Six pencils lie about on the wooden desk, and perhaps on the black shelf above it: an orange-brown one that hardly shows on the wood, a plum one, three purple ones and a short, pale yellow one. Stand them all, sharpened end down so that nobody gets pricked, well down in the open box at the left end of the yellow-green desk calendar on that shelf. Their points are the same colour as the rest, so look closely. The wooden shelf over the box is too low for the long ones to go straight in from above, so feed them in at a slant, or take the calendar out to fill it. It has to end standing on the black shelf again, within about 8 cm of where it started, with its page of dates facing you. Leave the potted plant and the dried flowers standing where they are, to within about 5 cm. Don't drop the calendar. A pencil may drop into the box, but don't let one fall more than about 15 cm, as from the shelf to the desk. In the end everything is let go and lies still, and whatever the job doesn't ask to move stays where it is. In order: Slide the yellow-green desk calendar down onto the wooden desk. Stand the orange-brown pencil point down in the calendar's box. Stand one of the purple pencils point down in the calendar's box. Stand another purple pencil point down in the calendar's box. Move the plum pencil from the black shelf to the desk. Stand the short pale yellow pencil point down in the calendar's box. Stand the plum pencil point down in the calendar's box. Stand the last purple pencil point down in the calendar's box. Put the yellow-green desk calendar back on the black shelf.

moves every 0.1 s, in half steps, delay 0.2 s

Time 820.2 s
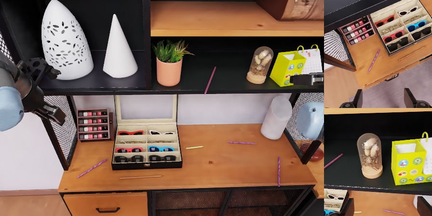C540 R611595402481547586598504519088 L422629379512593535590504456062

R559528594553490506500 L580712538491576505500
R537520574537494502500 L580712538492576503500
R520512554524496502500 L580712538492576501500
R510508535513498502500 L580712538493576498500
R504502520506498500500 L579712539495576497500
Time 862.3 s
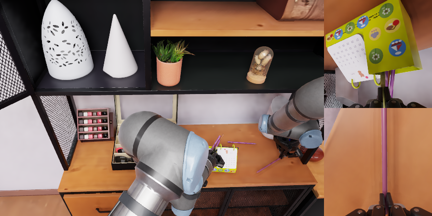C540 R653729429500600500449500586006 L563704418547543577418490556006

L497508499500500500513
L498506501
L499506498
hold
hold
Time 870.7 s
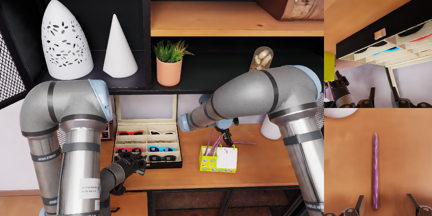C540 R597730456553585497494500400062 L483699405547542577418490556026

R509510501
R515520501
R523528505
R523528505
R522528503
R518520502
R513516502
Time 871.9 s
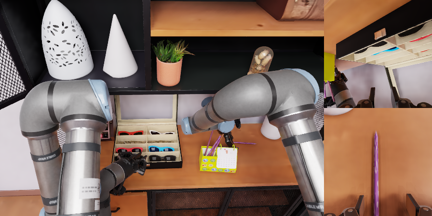C540 R601736456553585496494499400055 L483699405547542577418490556026

R503500501501500502468
R503500501501500502478
R502500499500500500478
R500486500500500500492
R499472498500500500495
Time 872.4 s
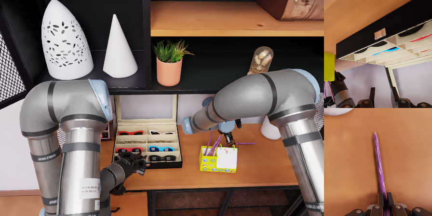C540 R601736456553585497494499400006 L483699405547542577418490556026

R499458498500500500495
R500446500500500500495
R500456500
R500468500
R500480500
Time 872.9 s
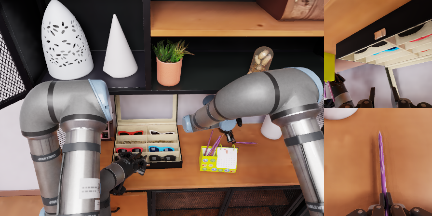C540 R601732456552585497494500400006 L483699405547542577418490556026

R499488498
R499494498
hold
hold
hold
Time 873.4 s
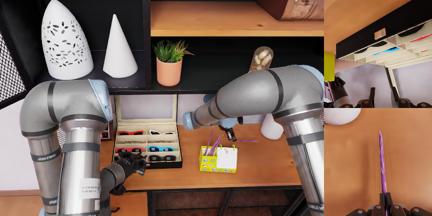C540 R601729456552585497494499400006 L483699405547542577418490556026

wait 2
R501500502504500501495
R503498503508500504495
R512486504523498511495
R522472508538498519495
R532450506559500531495
R537432502575502540495
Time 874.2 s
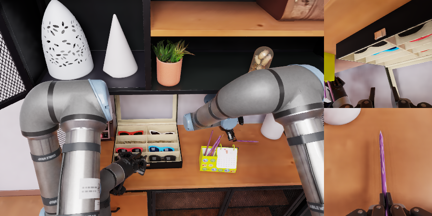C540 R602728456551586500495503400006 L483699405547542577418490556026

R537406492589512550495
R533386480596518559495
R520360459597532569495
R508342442594544578495
R486324420584558586495
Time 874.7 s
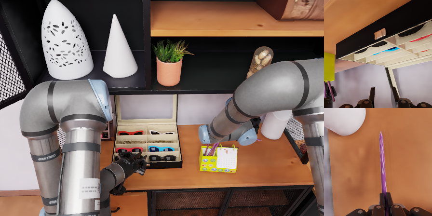C540 R606719456532589532486538409006 L483699405547542577418490556026

R468314403575570593495
R443314388560580598495
R426316379549586602495
R400332377534588607495
R377346379525590612495
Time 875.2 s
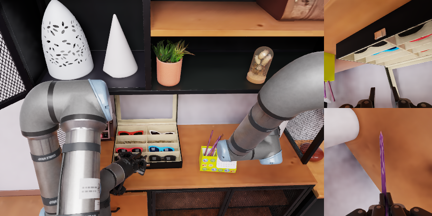C540 R603691442509576564434553447006 L483699405547542577418490556026

R356384398518582616495
R341418416513572620495
R347472446512554610495
R354514469512538599495
R385552484510522573495
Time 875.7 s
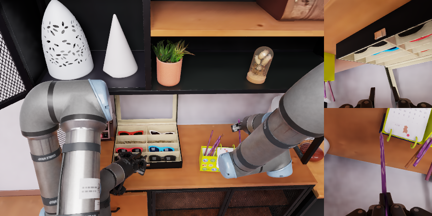C540 R585673427497570571402511485006 L483699405547542577418490556026

R410582490506512551495
R435596490504504530495
R453602486503502516495
R465604484501500508495
R472604484
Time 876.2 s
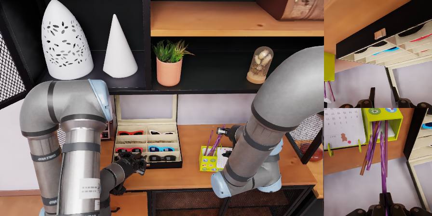C540 R568680425482563575403476497006 L483699405547542577418490556026

R476594485
R479584488
R484564491
R489546493
R492530496503500501521
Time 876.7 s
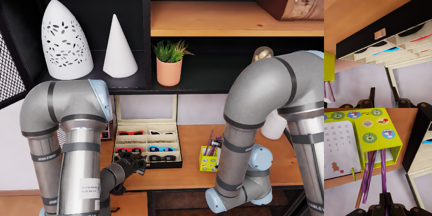C540 R564695422480563575404473497006 L483699405547542577418490556026

R495518497503500501521
R497510499502500499521
R500506500500500500521
R500502500500500500509
hold
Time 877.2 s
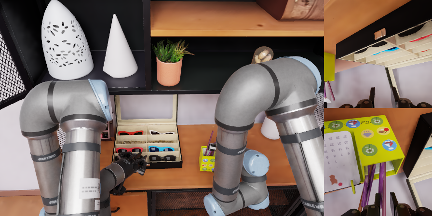C540 R562699421480562576404473497023 L483699405547542577418490556026

hold
R501496497
R502492493
R506476479501498497500
R509462465503498495500
R511450452506486479540
R513446445511476463540
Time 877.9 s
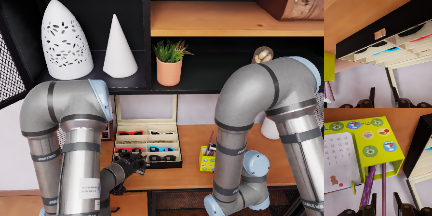C540 R563699420480562576404473497027 L483699405547542577418490556026

R508460449516456435540
R506474454523442410540
R499494465528426387540
R496510474529418372530
R491526480529412361519
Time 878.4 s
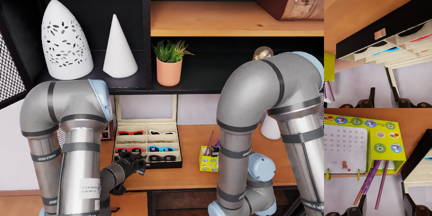C540 R564693413483562577403504476067 L483699405547542577418490556026

R490536484529410355520
R488544489528410351507
R487548492528410349500
R487552494525410348500
R486554496525412348500
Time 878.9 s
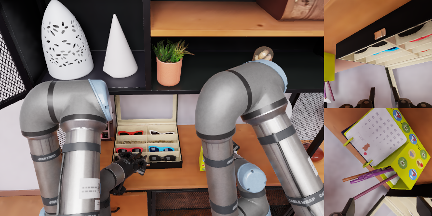C540 R563697410491559580443563447086 L483699405547542577418490556026

R486556496522414347500
R487556498522416345500
R489554497519418344500
R489554497519420342500
R491552499517424344500
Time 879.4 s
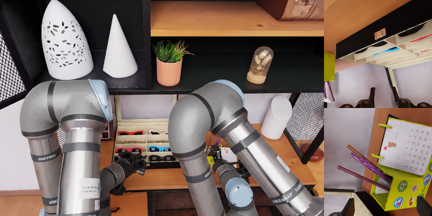C540 R561705410498553585532581451087 L483699405547542577418490556026

R491550499516428345500
R493548498514438365500
R495546497511448382500
R497538497507462415500
R499530498506474441500
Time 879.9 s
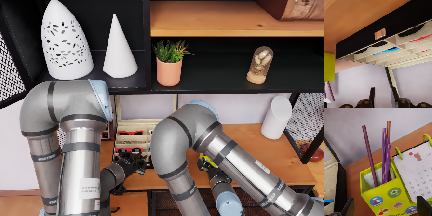C540 R559713410503545590594531482087 L483699405547542577418490556026

R499518498503486465500
R500510500502492480500
R500504500501496491500
hold
hold
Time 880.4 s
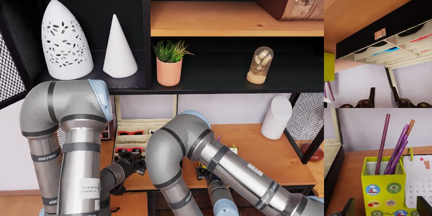C540 R559718409504541591600500496087 L483699405547542577418490556026

hold
hold
hold
R500500506
R500500513
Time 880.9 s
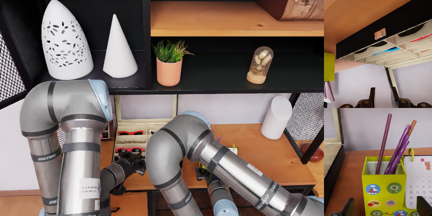C540 R559718409503541591600500497087 L483699405547542577418490556026

R499500530
R501498546
R502498556
R501498561
R502498556
R502498550
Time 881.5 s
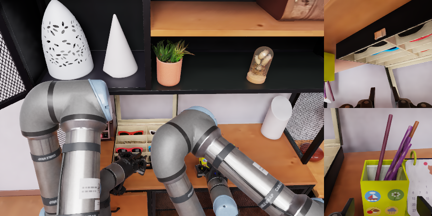C540 R559718414503541591600500497087 L483699405547542577418490556026

R501498540
R501498529
R500498519500502500460
R499498511500502500460
R500498506500502500460
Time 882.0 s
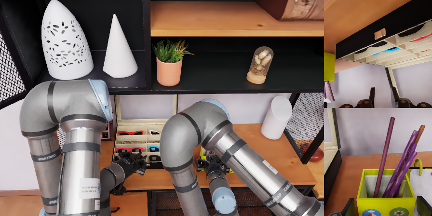C540 R559718421503541591600500497087 L483699405547542577418490556026

R499498504
R499494503500502500460
R499492503500500500460
R501480502500500500460
R500470500500500500460
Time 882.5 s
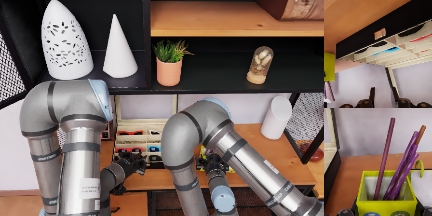C540 R559717422504541591600500496070 L483699405547542577418490556026

R500462500
R499456498
R499462498
R501470497
R499480498
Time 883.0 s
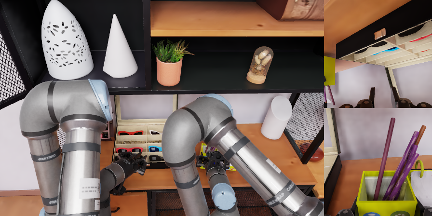C540 R559713422504541591600500496070 L483699405547542577418490556026

R499488498
R499494498
hold
hold
hold
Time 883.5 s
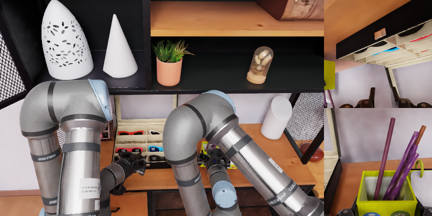C540 R559710422504541591600500495070 L483699405547542577418490556026

hold
R506494498
R513488496500498500490
R536464488500494500490
R559442480498490501490
R590410468498484501490
R612384456498480501490
R629362444498478501490
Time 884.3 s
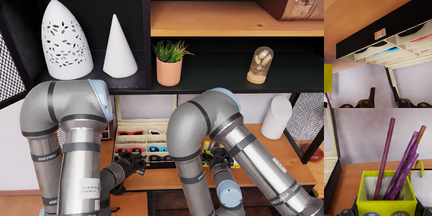C540 R563707421502541591600500498070 L483699405547542577418490556026

R636348435498478501490
R638338426500478500490
R635332419500478500490
R629330414499480498490
R623324412499482498490
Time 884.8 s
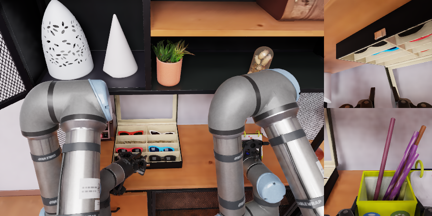C540 R582686413492543590600500509070 L483699405547542577418490556026

R616320412500484500490
R610314413500486500490
R604308419502488499490
R597302425502490499490
R591296438502492499490
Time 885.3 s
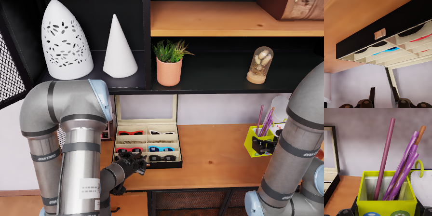C540 R600660401484543589598500518070 L483699405547542577418490556026

R587290450
R583284470503498501490
R580282486504502501490
R572290507
R564302527504504501490
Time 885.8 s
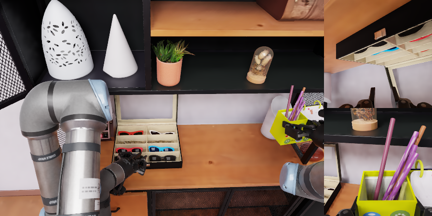C540 R615627393481543588598500521070 L483699405547542577418490556026

R548340547
R534372564503504501490
R516414579
R503446590
R493472597
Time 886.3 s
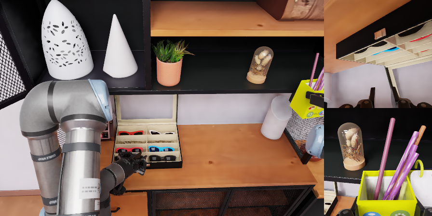C540 R623603398482541589598500520070 L483699405547542577418490556026

R486488604
R483494607
R481496612
R479498615
R479500615
